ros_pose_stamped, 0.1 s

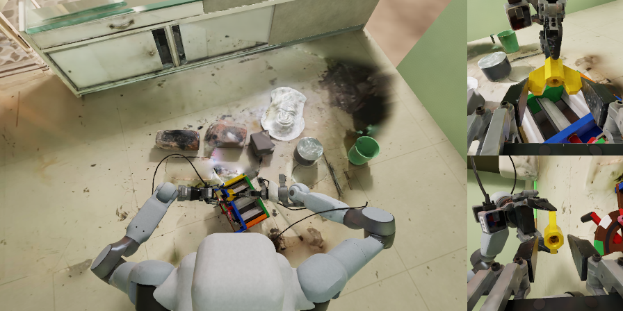R 373 -16 305, 4 96 -27, 17 -27 -95, 35. L 375 14 298, 4 -97 -25, -99 1 -17, 56. Camera 46 15 1509, 41 -2 -91, 0 -100 2
right_pose: {position: {x: 0.3726, y: -0.0164, z: 0.3049}, orientation: {x: -0.796, y: -0.054, z: -0.067, w: 0.600}}
right_gripper: {position: 0.0354}
left_pose: {position: {x: 0.3745, y: 0.0141, z: 0.2976}, orientation: {x: 0.519, y: -0.597, z: 0.476, w: 0.384}}
left_gripper: {position: 0.0558}

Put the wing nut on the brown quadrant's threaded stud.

right_pose: {position: {x: 0.3723, y: -0.0336, z: 0.3095}, orientation: {x: -0.796, y: -0.054, z: -0.067, w: 0.599}}
right_gripper: {position: 0.0369}
left_pose: {position: {x: 0.3746, y: 0.0142, z: 0.2977}, orientation: {x: 0.519, y: -0.597, z: 0.476, w: 0.384}}
left_gripper: {position: 0.0154}
